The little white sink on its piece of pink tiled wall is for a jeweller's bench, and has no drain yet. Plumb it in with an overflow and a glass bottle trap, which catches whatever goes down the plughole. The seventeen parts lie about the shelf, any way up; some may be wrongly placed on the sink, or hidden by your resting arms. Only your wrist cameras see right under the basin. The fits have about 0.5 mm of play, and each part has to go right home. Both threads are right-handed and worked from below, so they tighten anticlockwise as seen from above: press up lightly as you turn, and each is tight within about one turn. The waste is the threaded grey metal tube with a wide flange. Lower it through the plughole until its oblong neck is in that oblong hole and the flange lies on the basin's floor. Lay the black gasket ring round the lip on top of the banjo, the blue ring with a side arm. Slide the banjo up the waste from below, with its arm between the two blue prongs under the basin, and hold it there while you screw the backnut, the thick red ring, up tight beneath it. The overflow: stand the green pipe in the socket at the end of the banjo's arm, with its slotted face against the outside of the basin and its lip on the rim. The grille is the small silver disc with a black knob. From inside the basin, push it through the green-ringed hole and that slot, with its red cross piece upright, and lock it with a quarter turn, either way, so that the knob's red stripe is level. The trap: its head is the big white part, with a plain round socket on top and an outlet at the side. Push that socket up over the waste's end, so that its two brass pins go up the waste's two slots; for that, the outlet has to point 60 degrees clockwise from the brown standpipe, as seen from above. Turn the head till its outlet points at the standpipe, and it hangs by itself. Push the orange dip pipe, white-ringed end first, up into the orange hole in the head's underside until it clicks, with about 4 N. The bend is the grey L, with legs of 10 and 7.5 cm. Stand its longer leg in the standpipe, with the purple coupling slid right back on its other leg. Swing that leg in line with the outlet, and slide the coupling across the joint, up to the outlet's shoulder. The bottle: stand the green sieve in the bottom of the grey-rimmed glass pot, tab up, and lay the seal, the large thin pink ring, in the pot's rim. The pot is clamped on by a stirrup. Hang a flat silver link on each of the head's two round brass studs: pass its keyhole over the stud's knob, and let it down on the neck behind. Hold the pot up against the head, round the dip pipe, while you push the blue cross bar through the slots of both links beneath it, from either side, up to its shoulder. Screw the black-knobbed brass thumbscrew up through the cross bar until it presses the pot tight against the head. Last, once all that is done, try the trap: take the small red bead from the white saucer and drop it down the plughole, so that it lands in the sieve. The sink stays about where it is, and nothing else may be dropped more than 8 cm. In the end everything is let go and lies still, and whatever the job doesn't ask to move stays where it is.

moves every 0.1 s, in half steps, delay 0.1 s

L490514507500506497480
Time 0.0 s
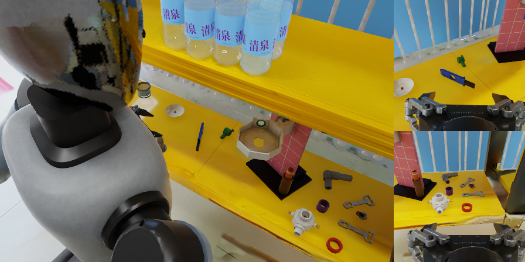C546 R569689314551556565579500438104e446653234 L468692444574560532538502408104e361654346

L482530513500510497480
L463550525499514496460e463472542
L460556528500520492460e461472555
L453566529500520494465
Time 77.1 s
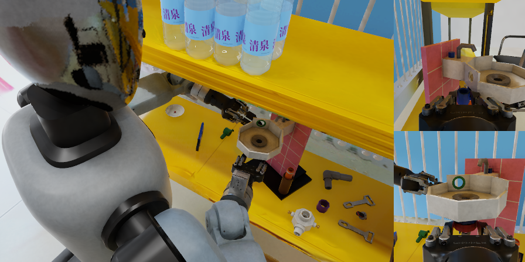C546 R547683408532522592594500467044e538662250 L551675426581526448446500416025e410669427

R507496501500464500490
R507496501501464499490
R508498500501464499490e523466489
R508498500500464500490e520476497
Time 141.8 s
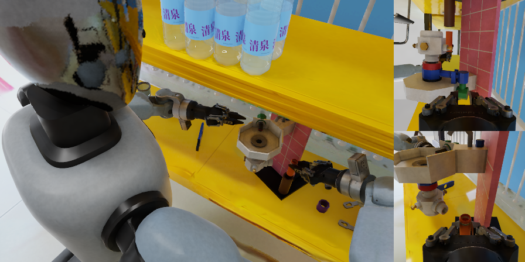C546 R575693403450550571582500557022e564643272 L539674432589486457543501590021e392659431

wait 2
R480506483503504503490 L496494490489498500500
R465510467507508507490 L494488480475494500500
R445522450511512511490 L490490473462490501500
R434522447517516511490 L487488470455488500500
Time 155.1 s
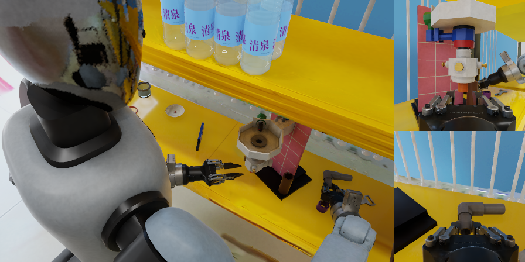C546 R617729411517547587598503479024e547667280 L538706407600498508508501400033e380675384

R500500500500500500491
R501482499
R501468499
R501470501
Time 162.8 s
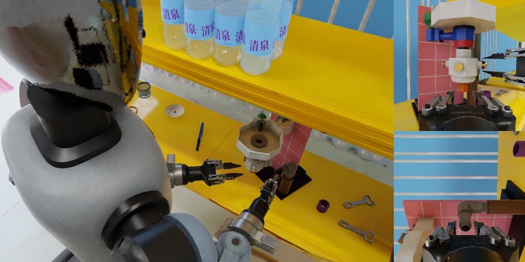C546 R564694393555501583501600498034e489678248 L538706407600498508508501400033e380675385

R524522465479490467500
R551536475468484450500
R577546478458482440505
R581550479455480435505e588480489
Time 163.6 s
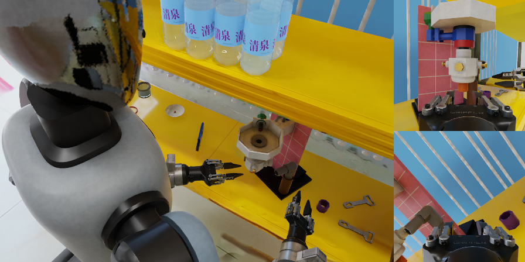C546 R588711383536513592577551463046e516668241 L538706407600498508508501400033e380675385

R574546481458482440506
R564542482464484449500
R547532488473488462500e528494514
R535524490480490472500e515500513
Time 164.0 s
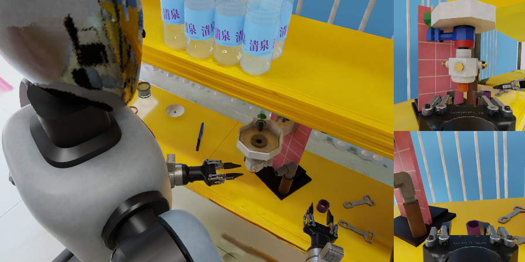C546 R601719379532525591594507465052e528664242 L538706407600498508508501400033e380675385

R517512497490496487500
R508502500
hold
hold
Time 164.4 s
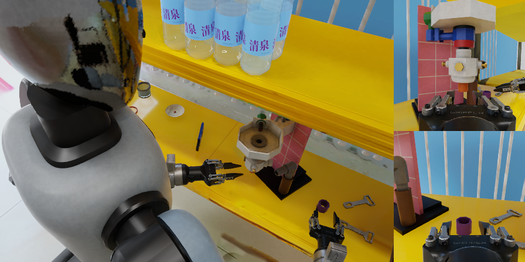C546 R603721378532527591594500467052e529665245 L538706407600498508508501400033e380675385

hold
R507520521
R514540543501498501500
R512538544501498501495
R517530528500500500495
R513518518500500500490
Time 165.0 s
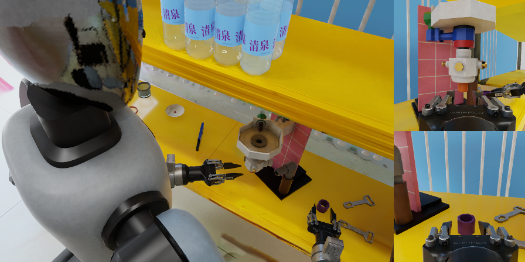C546 R606727386531526591595501468049e531669252 L538706407600498508508501400033e380675385

R507512513500500500493
R503506506500500500479
R500502503500500500482
R499500501500498500488
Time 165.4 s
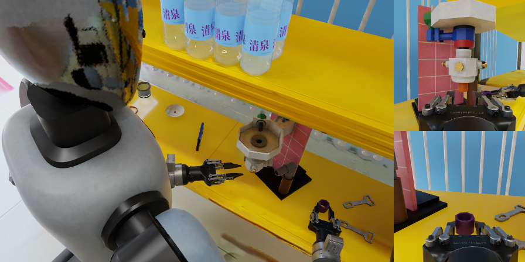C546 R607729388531526591595501467035e531670255 L538706407600498508508501400033e380675385

R499500501500498500491
R500500500500500500491
R500500500500500500491
R500482500
R499464501
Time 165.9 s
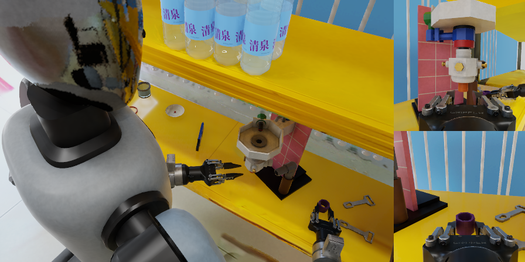C546 R606728388530527591595501468035e532669254 L538706407600498508508501400033e380675385

R500444500
R500434500
R500456500e494496486
R499482501e492504497
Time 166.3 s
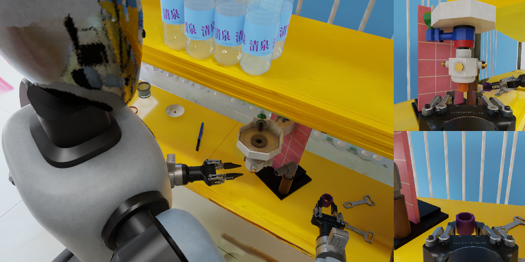C546 R607717388531526591595501468035e532667251 L538706407600498508508501400033e380675385

hold
hold
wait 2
R482498484497500494490
R463494469494500489490
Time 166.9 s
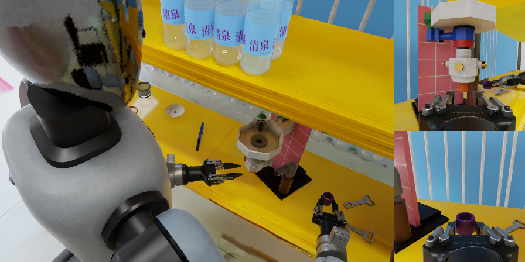C546 R605717387531527591595499468035e530666247 L538706407600498508508501400033e380675385

R440492450490500482490
R427486440487500476490
R407482431486500469490
R400478427486500463490e445448416
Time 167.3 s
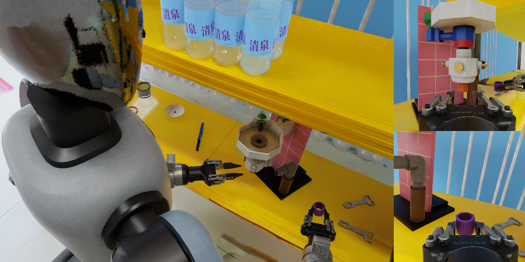C546 R593716374538529588592478467035e524659234 L538706407600498508508501400033e380675385

R392478430489496457490e443448425
R396476431490496453490
R399478440490494448490
R399474451493490442490
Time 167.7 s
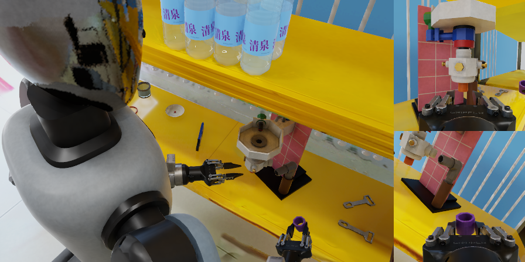C546 R573710360545520587578443473035e515650221 L538706407600498508508501400033e380675385

R411474473499484439490
R424476491502480439490
R448476515507476442490e482530515
R460476536510472445490e494544528
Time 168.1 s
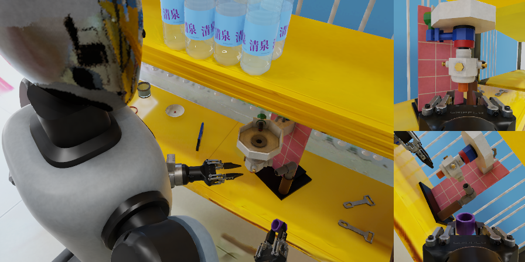C546 R556704359535499594548414481035e511650220 L538706407600498508508501400033e380675385

R488472562513468448490
R499472582514464452490
R516474596514464461490
R522476605514464466490
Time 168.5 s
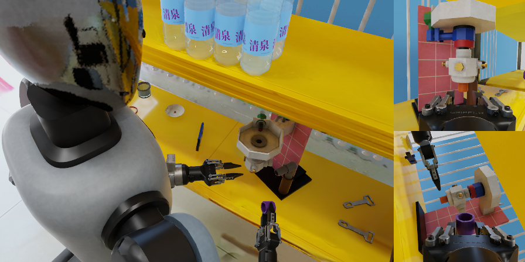C546 R552697375506481598521404480035e517661232 L538706407600498508508501400033e380675385

R526480595511470475490
R529486584509476483490
R521492561506480489490
R517494545504486493490e560496556
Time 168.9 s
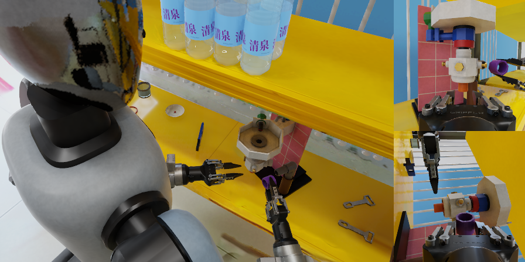C546 R556693392483474595511404476035e528669249 L538706407600498508508501400033e380675385

R510500521501494496490e542488526
R506504506
R503504497
hold
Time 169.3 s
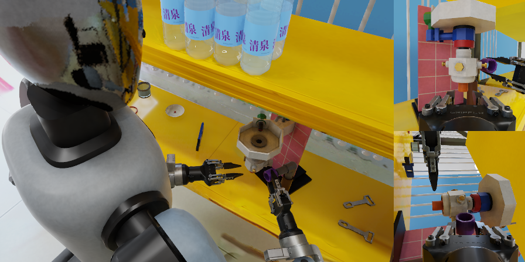C546 R557693395481474595510404476035e534668255 L538706407600498508508501400033e380675385

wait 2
R503500500
R504502501501498499490
R506502503
R507500504e528484506
R504498504e531478503
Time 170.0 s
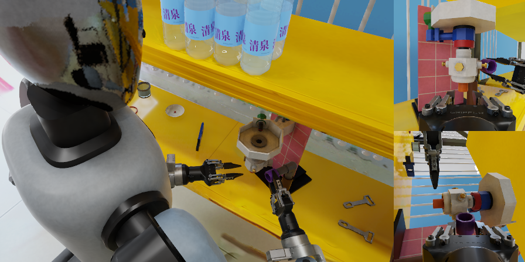C546 R558693395480473594510404475035e535668256 L538706407600498508508501400033e380675385

R503502503
R506502503
R508502503
R508500506e521488507
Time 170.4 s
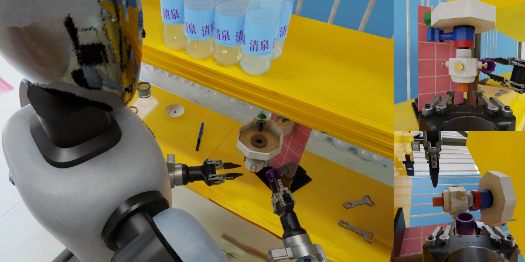C546 R559694396480474594509404475035e539665257 L538706407600498508508501400033e380675385

R507500507e525484509
R513502507
R518500507
R518500510
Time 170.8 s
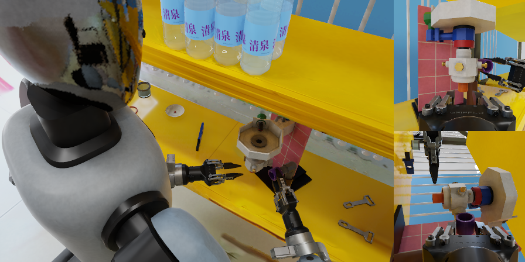C546 R562694397479474594509403475035e543664259 L538706407600498508508501400033e380675385

R517500511
R514500509e523488514
R513500507e525484511
R511502506
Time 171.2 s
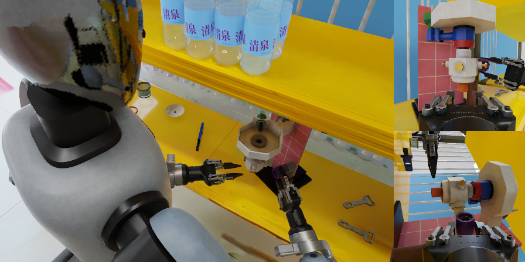C546 R564693398479473594510404475035e545663261 L538706407600498508508501400033e380675385

R514502506
R514502506
R514502506
R511502503499506499490e513488499
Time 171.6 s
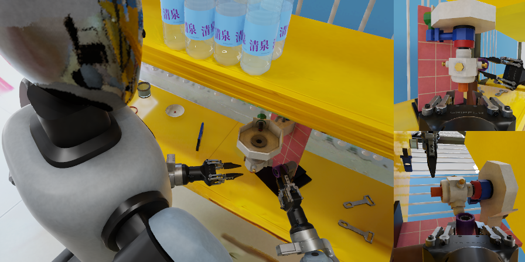C546 R565693399478473594510404475034e546662262 L538706407600498508508501400033e380675385

R510502504497510500490e511486494
R500500506499516501490
R493498510501524501490
R491500511501530501490
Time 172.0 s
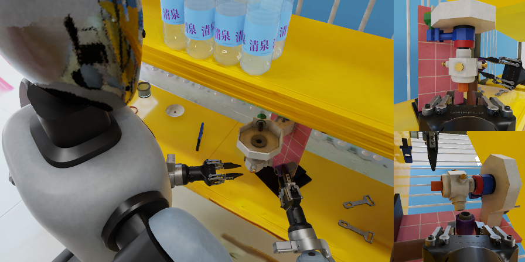C546 R566693401490474596507404474034e545662259 L538706407600498508508501400033e380675385

R493498510501532501490
R494500511500534503490
R496500513500534503490
R494500508500520503490
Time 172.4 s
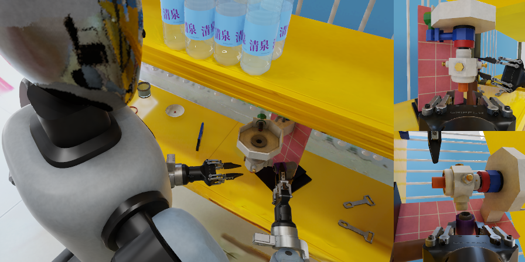C546 R566693403514474596500404474034e539665256 L538706407600498508508501400033e380675385

R496500507500518503490
R503498509501528501490
R497500508503522503490
R499500507500518503490
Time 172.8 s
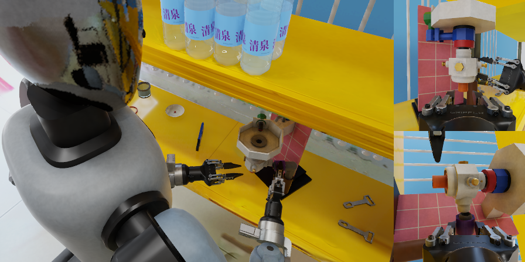C546 R566693405527473592496404473034e533670256 L538706407600498508508501400033e380675385

R506500506499524501490
R500502506500520503490e467524510
R500502503501512501490e476516507
R501502499501506501490
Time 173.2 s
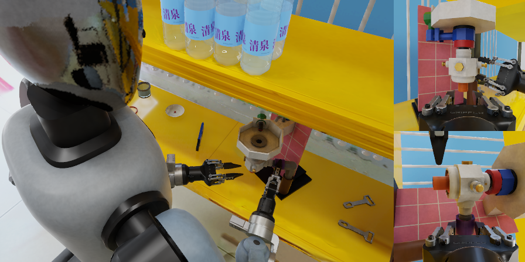C546 R567693406539473588493404474034e529673258 L538706407600498508508501400033e380675385

hold
hold
hold
R496502501
R494502503500502506490
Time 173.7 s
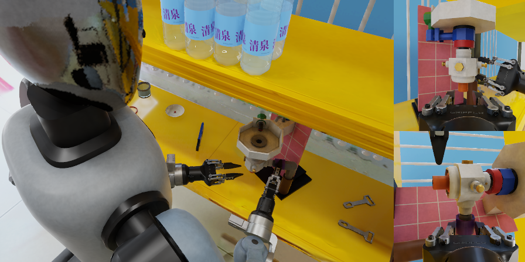C546 R567693405540473588493404474034e527674258 L538706407600498508508501400033e380675385

R491502503
R489500503
R491500503
R489500503
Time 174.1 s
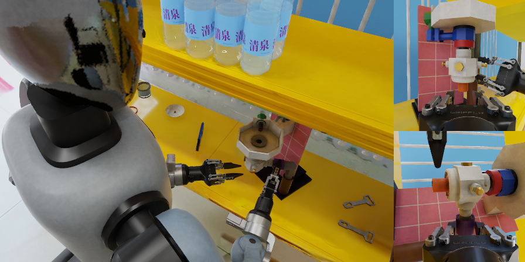C546 R566693406541474587494404474034e527674258 L538706407600498508508501400033e380675385

R487502504
R487502504
R487502504
R486502503
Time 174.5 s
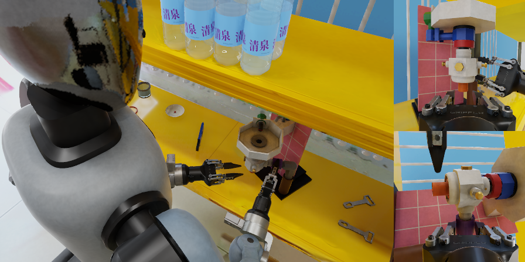C546 R565693406541474587494404474034e526674258 L538706407600498508508501400033e380675385

R486500503
R486500503
R486500503
R487502504
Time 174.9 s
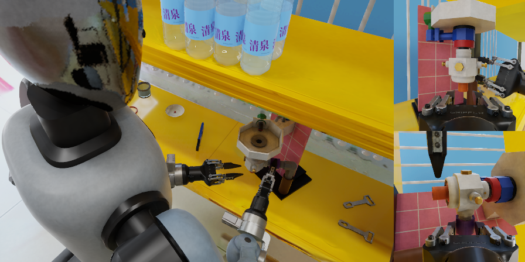C546 R563693406541474587494404474034e526675258 L538706407600498508508501400033e380675385

R489502503
R490500501
R493500501
R494500503
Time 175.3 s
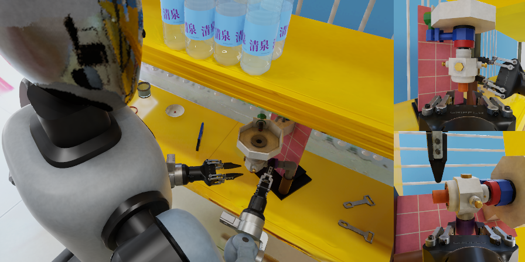C546 R562693407541474587495404474034e525675258 L538706407600498508508501400033e380675385

R496502501
R496502501
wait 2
R499500501500500500514
R499500501500500500513
R499500501500500500510
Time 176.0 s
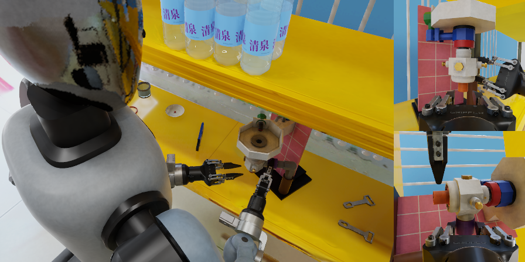C546 R561693407541474587495404474044e525675258 L538706407600498508508501400033e380675385

hold
hold
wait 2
R492506477
R480512457
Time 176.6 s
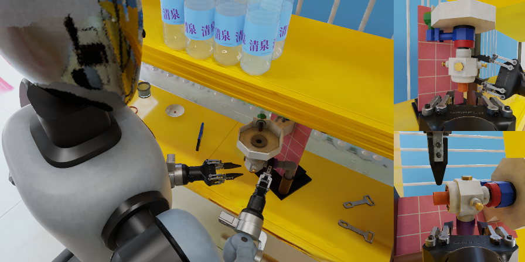C546 R560693406541474587495404473046e525674256 L538706407600498508508501400033e380675385

R483516446496500499500
R490510448492500497500
R524496465476500496500
R552488482460500494500
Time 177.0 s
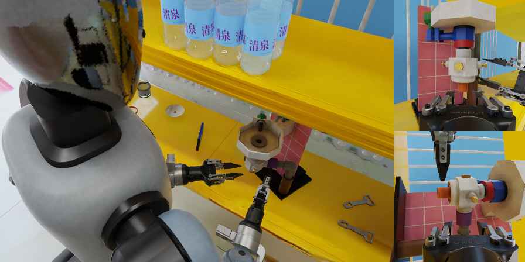C546 R560698396541483590494401484046e528668248 L538706407600498508508501400033e380675385

R574470492453498493494
R581470496449498491494
R583476499449498491492e558434482
R582482501452498491495e548450498
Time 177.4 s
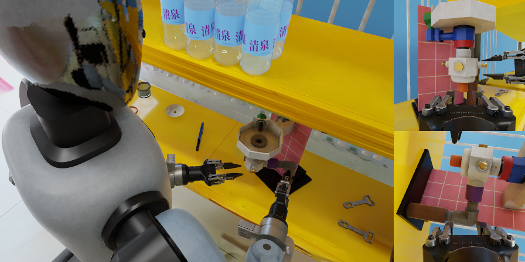C546 R577696394540517590489403523040e541654242 L538706407600498508508501400033e380675385

R585494498446500491494
R593500498442500490495
R596504501442498490500
R602518498441500491500
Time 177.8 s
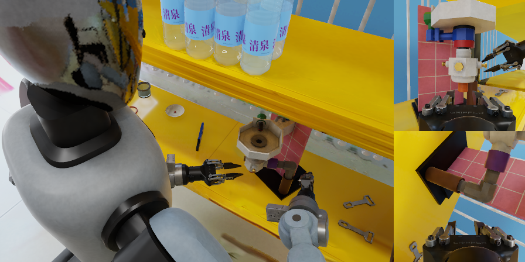C546 R594699393541551575484423561034e552646249 L538706407600498508508501400033e380675385

R605530495438500491500
R605538495438500491500
R606546494438500491500e543502621
R603552491438500491500e534500632
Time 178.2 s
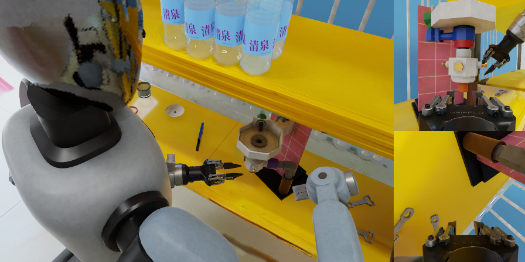C546 R614708392545577545479460589033e562644269 L538706407600498508508501400033e380675385

R592552488445502493500
R584552485451504495500
R565544483462502495500
R551532486472502497500
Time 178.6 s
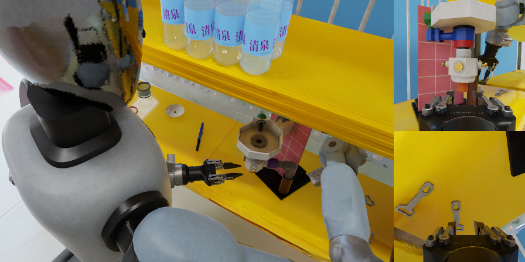C546 R629717391548586517478494597033e567643290 L538706407600498508508501400033e380675385

R528518486484502498500
R511506494
R503502494
hold
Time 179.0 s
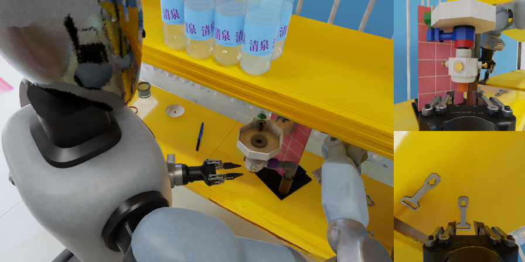C546 R632720389549587510479500598033e567642297 L538706407600498508508501400033e380675385

hold
hold
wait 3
R510530501
R518558502
